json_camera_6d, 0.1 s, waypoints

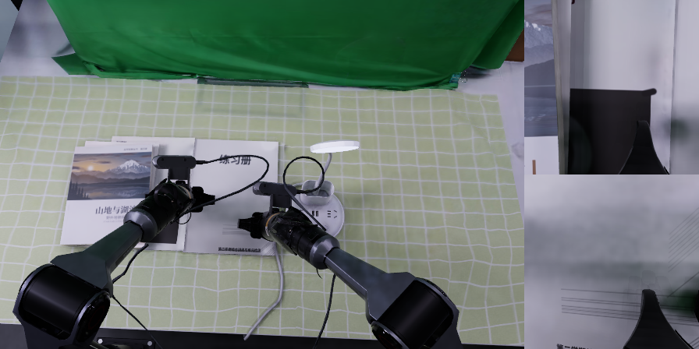R 7 116 953, -21 10 97, 97 12 20, 32. L -176 54 958, -6 4 100, 100 2 6, 40. Camera 949, 1 -38 -93
{"right": {"position": [0.007, 0.116, 0.953], "rotation": [0.097, -0.988, 0.118, 0.973, 0.119, 0.198], "gripper": 0.032}, "left": {"position": [-0.176, 0.054, 0.958], "rotation": [0.018, -0.999, 0.037, 0.998, 0.020, 0.056], "gripper": 0.040}}

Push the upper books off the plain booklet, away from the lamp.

{"right": {"position": [0.006, 0.116, 0.954], "rotation": [0.105, -0.988, 0.116, 0.972, 0.127, 0.200], "gripper": 0.032}, "left": {"position": [-0.184, 0.058, 0.979], "rotation": [0.070, -0.995, 0.070, 0.989, 0.078, 0.126], "gripper": 0.040}}
